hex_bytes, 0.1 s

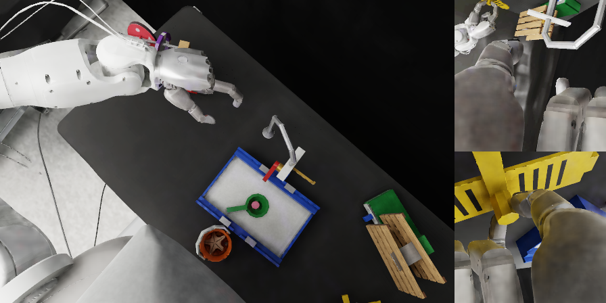R 311 922 -229, -28 94 20, -61 -1 -80, 15, tips -39 -88 192, -37 -110 193, -19 -80 96, 0 -82 92, 20 -87 81. L -11 686 239, 53 74 -42, 81 -31 49, 50, tips -48 71 199, -46 131 200, -17 78 100, 1 80 93, 21 83 84. Camera 998, 0 98 21, 100 0 0

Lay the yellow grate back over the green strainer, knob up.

7B47EE8037FD7E97E9FFF8067F47F980080080080080080080080080080080080080080080080080080074D800800800800800800800800800800800800800800800
